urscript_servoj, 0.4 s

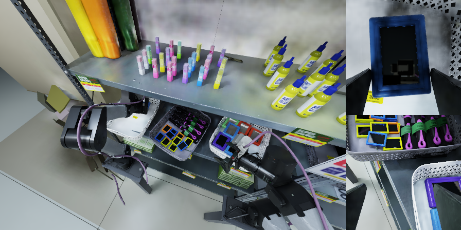R joints 33 31 23 -15 -27 -19, 168 -120 161, 44 84 -33, 90 -42 14, 87. L joints 17 76 31 7 8 5, 332 388 61, 79 9 -61, 13 -99 1, 74. Camera -120 1 700, 58 22 -79, 35 -94 0
servoj([0.5708, 0.5348, 0.4100, -0.2537, -0.4778, -0.3338]) # right
rq_move(1) # right
servoj([0.2889, 1.3227, 0.5376, 0.1192, 0.1359, 0.0878]) # left
rq_move(37) # left

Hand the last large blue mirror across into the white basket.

servoj([0.9906, 1.0431, 0.5696, 0.0585, -0.1396, -0.4535]) # right
rq_move(0) # right
servoj([0.3176, 1.2969, 0.6719, 0.0101, 0.4879, 0.3474]) # left
rq_move(158) # left
